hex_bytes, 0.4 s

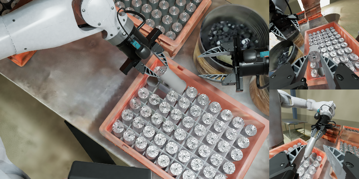R 175 718 283, -97 25 4, 1 -11 99, 48. L 72 760 287, 68 64 -37, -64 27 -72, 32. Camera 999, 0 96 29, 100 0 0

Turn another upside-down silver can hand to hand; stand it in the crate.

8008307AB85772A77C6407F67E385D696626950BF8
